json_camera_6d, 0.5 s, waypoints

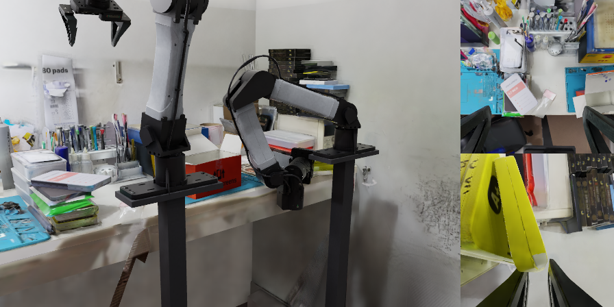R 239 20 1339, 37 -20 91, 6 -97 -24, 23. L -323 -267 1012, -28 78 55, 80 -13 59, 98. Camera 375, 0 -98 -22
{"right": {"position": [0.239, 0.020, 1.339], "rotation": [-0.929, -0.141, 0.343, 0.058, -0.969, -0.242], "gripper": 0.023}, "left": {"position": [-0.323, -0.267, 1.012], "rotation": [-0.533, -0.610, 0.587, 0.797, -0.128, 0.590], "gripper": 0.098}}

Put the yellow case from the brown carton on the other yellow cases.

{"right": {"position": [0.239, 0.028, 1.338], "rotation": [-0.916, -0.175, 0.360, 0.098, -0.970, -0.222], "gripper": 0.047}, "left": {"position": [-0.323, -0.267, 1.011], "rotation": [-0.533, -0.610, 0.587, 0.797, -0.129, 0.590], "gripper": 0.098}}
